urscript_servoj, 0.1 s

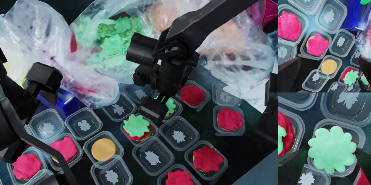R joints 21 96 44 -32 2 12, 258 -167 39, 12 2 -99, 15 -99 0, 71. L joints -17 114 94 -60 14 -34, 387 94 151, 9 -27 -96, 24 -93 29, 86. Camera 26 210 635, 40 -48 -78, -78 -62 -1
servoj([0.3608, 1.6717, 0.7755, -0.5537, 0.0303, 0.2073]) # right
rq_move(45) # right
servoj([-0.3035, 1.9877, 1.6392, -1.0413, 0.2366, -0.5848]) # left
rq_move(1) # left

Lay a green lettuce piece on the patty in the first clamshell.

rq_move(46) # right
rq_move(0) # left
